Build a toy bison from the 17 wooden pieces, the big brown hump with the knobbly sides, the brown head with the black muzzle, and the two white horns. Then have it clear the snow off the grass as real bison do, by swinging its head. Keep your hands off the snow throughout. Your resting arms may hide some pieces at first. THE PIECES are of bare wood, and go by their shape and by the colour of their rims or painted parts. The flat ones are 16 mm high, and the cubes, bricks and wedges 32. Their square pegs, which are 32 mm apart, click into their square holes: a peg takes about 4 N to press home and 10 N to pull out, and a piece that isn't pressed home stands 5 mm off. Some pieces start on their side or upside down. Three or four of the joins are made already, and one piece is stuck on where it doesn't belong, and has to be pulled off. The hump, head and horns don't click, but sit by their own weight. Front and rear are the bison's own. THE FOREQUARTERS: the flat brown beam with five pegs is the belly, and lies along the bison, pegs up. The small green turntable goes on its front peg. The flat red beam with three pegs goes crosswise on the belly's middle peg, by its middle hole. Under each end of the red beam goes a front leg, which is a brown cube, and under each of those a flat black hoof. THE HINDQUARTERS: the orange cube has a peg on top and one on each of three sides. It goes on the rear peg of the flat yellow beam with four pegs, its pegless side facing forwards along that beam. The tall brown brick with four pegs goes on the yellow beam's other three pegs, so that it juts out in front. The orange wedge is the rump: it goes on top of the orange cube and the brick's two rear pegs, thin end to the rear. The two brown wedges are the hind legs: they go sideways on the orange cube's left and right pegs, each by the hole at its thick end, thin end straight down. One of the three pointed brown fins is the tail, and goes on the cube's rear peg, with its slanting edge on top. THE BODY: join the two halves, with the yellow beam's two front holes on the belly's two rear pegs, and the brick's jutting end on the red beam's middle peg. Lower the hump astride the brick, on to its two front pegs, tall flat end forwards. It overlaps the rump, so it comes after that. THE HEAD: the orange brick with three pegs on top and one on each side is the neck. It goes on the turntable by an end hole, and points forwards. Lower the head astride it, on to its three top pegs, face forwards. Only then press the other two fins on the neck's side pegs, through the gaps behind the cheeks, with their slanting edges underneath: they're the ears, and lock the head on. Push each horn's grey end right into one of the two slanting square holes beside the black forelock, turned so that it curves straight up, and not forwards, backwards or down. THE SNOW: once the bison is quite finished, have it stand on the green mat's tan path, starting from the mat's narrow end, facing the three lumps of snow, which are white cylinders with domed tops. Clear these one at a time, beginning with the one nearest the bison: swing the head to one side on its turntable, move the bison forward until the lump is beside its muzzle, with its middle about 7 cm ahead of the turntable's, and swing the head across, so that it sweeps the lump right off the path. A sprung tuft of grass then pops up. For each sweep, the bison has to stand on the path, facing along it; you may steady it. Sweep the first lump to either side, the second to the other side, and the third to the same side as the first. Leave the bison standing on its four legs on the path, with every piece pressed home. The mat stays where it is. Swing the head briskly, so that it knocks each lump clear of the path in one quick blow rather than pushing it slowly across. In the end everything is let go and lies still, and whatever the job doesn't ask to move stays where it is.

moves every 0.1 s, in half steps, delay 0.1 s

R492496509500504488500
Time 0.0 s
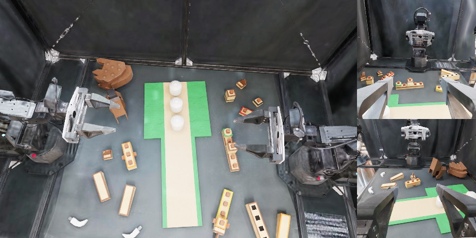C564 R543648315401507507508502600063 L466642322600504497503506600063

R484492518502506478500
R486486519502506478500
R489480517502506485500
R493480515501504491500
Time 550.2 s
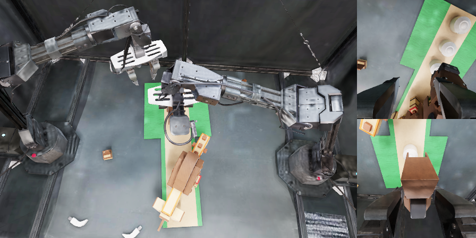C564 R501661339495598518400496496040 L476658360500600497411499454046

R559470462488528500490
R561470463488530500490
R559474462487532499490
R559476459487534499490
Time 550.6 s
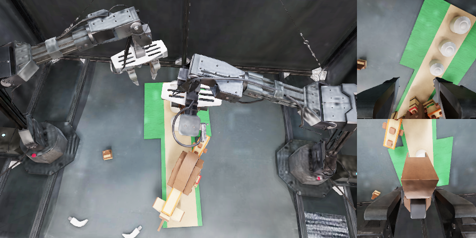C564 R510654334496599514401495512040 L476658360500600497411499454046

R553486460485536498490
R548492461485536498490
R529504473489524498490
R518518476490522496490
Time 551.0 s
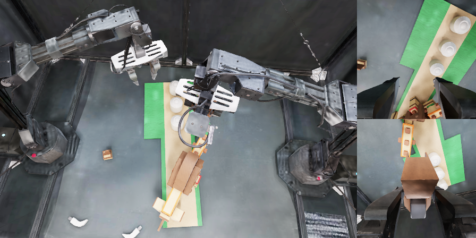C564 R520648328498600507407496536040 L476658360500600497411499454046

R511530474488530497490
R507536474490522496490
R501536479494508499490
R499534483
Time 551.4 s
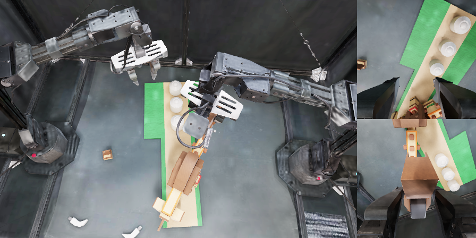C564 R523651325499600502413498549040 L476658360500600497411499454046

R497530482
R498530485
R498528485
R497528486
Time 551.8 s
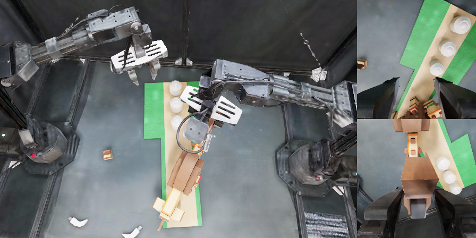C564 R523654324499600502413498549040 L476658360500600497411499454046

R497524489
R496520491
R498516492
R500516493
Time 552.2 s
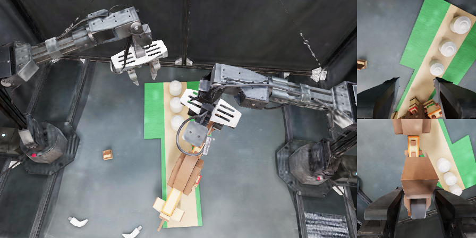C564 R522655323499600502413498549040 L476658360500600497411499454046

R499514494
R499514494
R499514494
R499514494
R499514494
R497512493
R499512494
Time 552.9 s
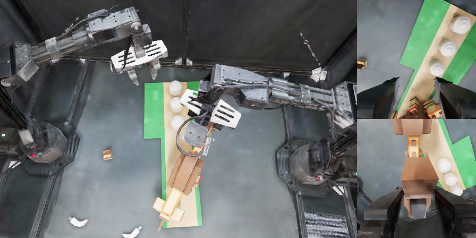C564 R522656323499600501413498549040 L476658360500600497411499454046

R499508494
R499510497
R498508499
R498508499
R499508497
R498508499
R499508497
R499506497
R499506497
R498508499
R498506499
R498506499
R499514494
R498520492
R499524487
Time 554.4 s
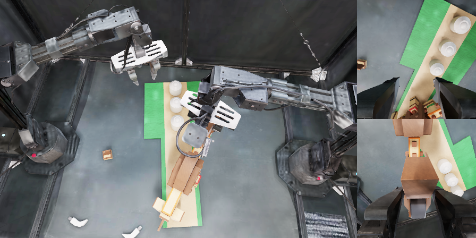C564 R523657322499600501413499549040 L476658360500600497411499454046

R499516490
R499516490
R500516493
R499518490
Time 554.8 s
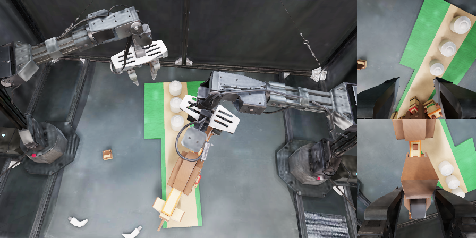C564 R522660321500600501413499549040 L476658360500600497411499454046

R499516490
R500510493
R500506496
R501504498
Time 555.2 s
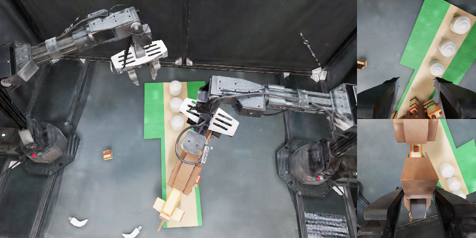C564 R522662320500600501413499549040 L476658360500600497411499454046

R501504498
R499504497
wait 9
R501506498
R500510500
R498514499
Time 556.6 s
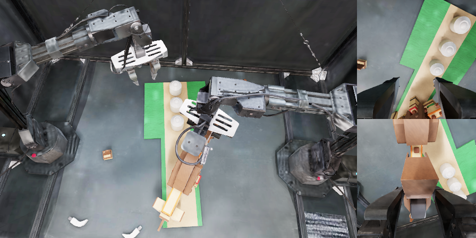C564 R522662319500600501413499549040 L476658360500600497411499454046

R498516499
R498516499
R499514497
R500508500
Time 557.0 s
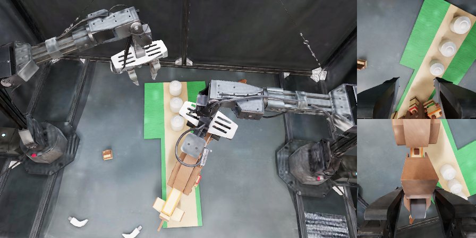C564 R522665319500600501413499549040 L476658360500600497411499454046

R502506501
hold
hold
hold
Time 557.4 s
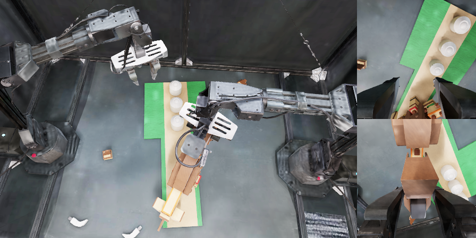C564 R522665319500600501413499549040 L476658360500600497411499454046

hold
R499510502
R500520500
R500518500
R500518500
R498518499
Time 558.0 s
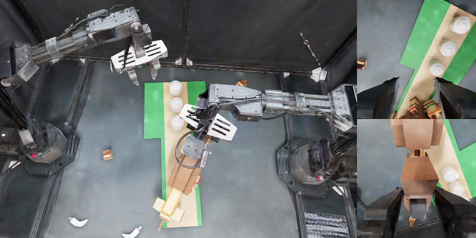C564 R522668319500600501413499549040 L476658360500600497411499454046

R497518501
R499512502
R498514499
R500518500
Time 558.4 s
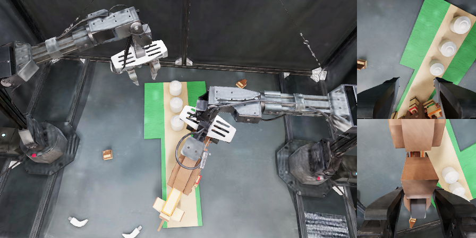C564 R522670319499600501413499549040 L476658360500600497411499454046

R499520502
R498516499
R497512501
R500508500
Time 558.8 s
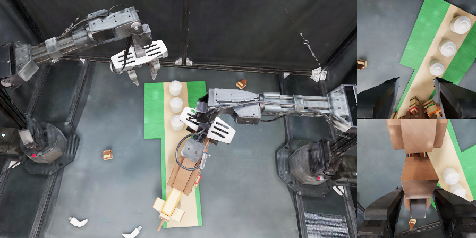C564 R522672319499600501413499549040 L476658360500600497411499454046

R499508502
R499506502
R499506502
R498506499
R499506502
R499506502
R499506502
R499506502
R498506499
R500506500
hold
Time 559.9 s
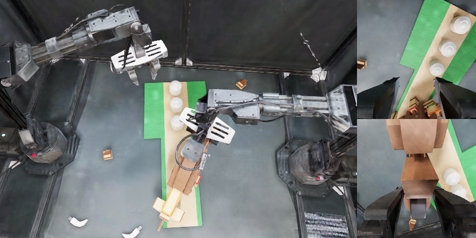C564 R522673319499600501413499549040 L476658360500600497411499454046

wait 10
R498502499
R498504496
R499510494
R499514494
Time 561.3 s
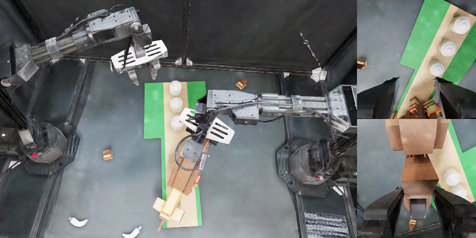C564 R522674319500600501413499549040 L476658360500600497411499454046

R499518494
R499512497
R500506500
hold
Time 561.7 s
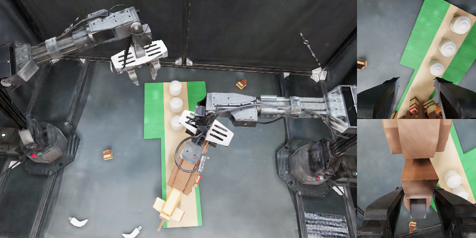C564 R522676318499600501413499549040 L476658360500600497411499454046

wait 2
R499510497
R500516496
R500518496
R499514494
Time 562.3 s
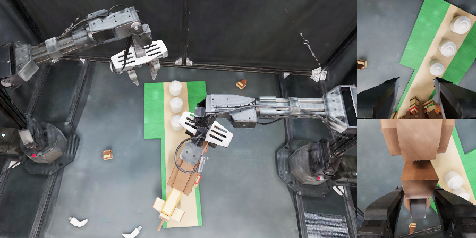C564 R522677318500600501413499549040 L476658360500600497411499454046

R499512494
R499514494
R499516497
R500512496
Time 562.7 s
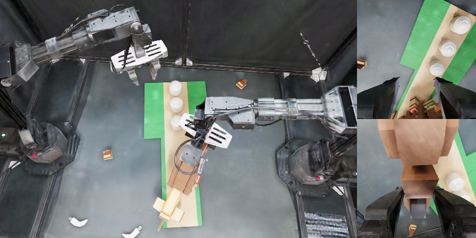C564 R522680318500600501413499549040 L476658360500600497411499454046

R502508497
R502504497
R499502497
hold
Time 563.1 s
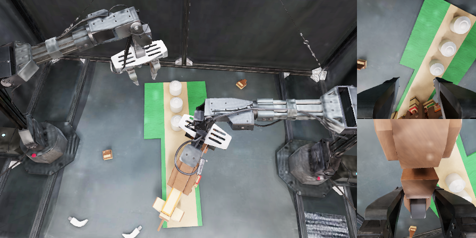C564 R522681318499600501413499549040 L476658360500600497411499454046

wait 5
R499504497
R500510496
R501510498
R502506497
R501502498
hold
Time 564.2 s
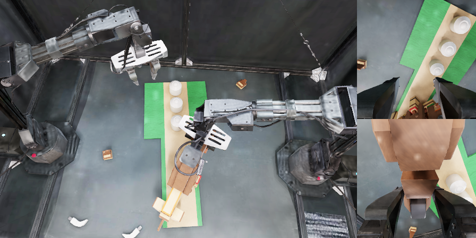C564 R522683318499600501413499549040 L476658360500600497411499454046

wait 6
R499500497500500500517
R501500498500500500517
R501468498500500500515
R501436503
R496410507501504503500
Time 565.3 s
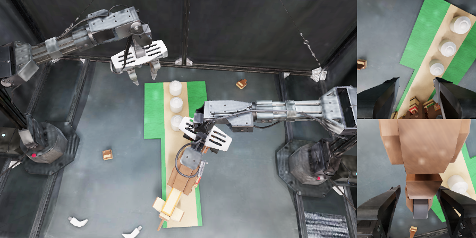C564 R522683317501600501413500549056 L476658360500600497411499454046

R495400508501504506500
R495422508501520510500
R496448510500536514500
R496464514500544514500
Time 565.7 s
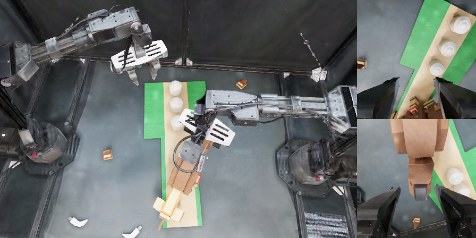C564 R523671317502600500416502555056 L476658360500600497411499454046

R499470516500546514500
R503476521499546513500
R506480525499546513500
R510484530498548511495
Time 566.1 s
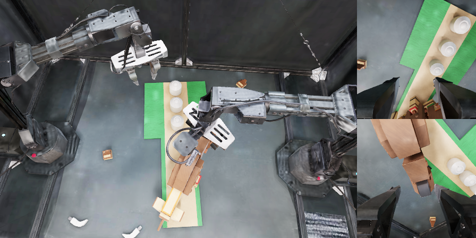C564 R523668318497600500434498575056 L476658360500600497411499454046

R510486530498548511495
R511486531496548510500
R515486533496548510500
R515488536497548508500
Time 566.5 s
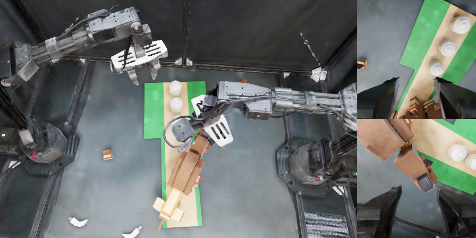C564 R525667321494600500458497591052 L476658360500600497411499454046

R515490536497548508500
R515488536497548508500
R517490537498548511500
R518492539499548509495
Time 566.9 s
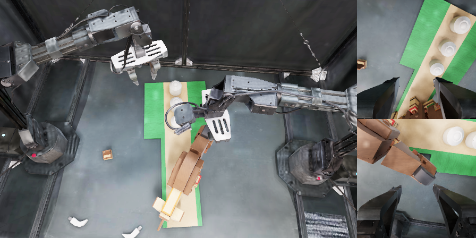C564 R528667325492600500486499599052 L476658360500600497411499454046

R518492539497548508495
R518494542497546508500
R520494543497548508500
R521494542497548508500
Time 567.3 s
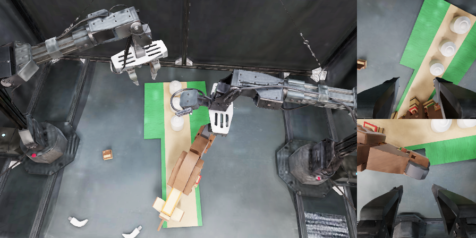C564 R532668330489599500514501599047 L476658360500600497411499454046

R521496542497548508500
R520496543497548508500
R522496544497548508500
R522496544497548508495
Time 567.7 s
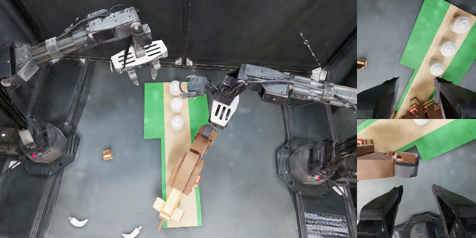C564 R536669335487599501542504591047 L476658360500600497411499454046

R522498544497546508495
R524498545497548508500
R524498545499548506500
R524498545497548505500
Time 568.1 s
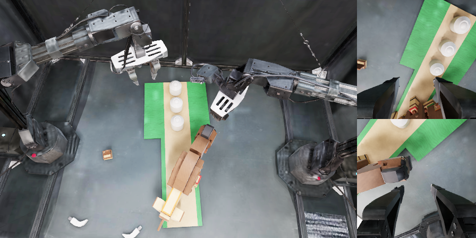C564 R540670340486599502566508575043 L476658360500600497411499454046

R525500546499546506500
R525500546499548506500
R524500548499548506500
R527500547499548506495
